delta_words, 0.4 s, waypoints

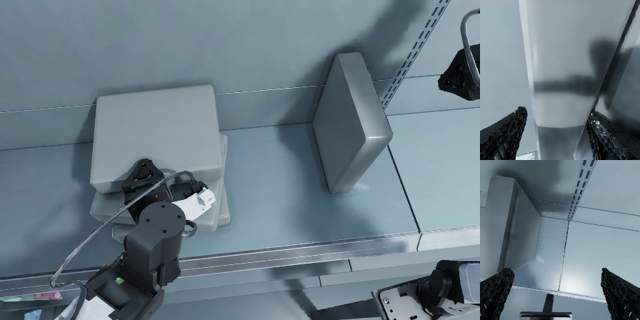R 349 364 330, -12 88 47, 97 1 25, 94. L -163 524 240, -27 30 92, 10 95 -28, 65. Camera 677, 0 89 46, 100 0 0

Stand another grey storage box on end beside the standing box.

R right 0 L right 4 down 9 away 6 tipnear 3 cw 3 tipleft 1 close 45
